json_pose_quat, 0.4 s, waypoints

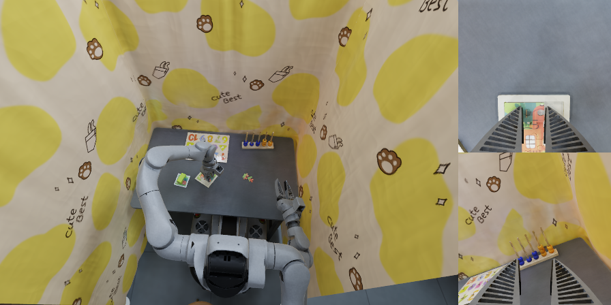R 426 -262 212, 97 16 -17, 7 -91 -41, 47. L 515 145 20, 0 0 -100, -86 51 0, 32. Camera -159 3 1384, 54 2 -84, 8 -100 2
{"right": {"position": [0.426, -0.262, 0.212], "rotation": [0.188, -0.759, 0.105, -0.615], "gripper": 0.047}, "left": {"position": [0.515, 0.145, 0.020], "rotation": [0.000, 0.494, -0.869, 0.000], "gripper": 0.032}}

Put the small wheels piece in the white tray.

{"right": {"position": [0.426, -0.262, 0.213]}, "left": {"position": [0.515, 0.145, 0.027], "rotation": [0.000, 0.495, -0.869, 0.001], "gripper": 0.031}}
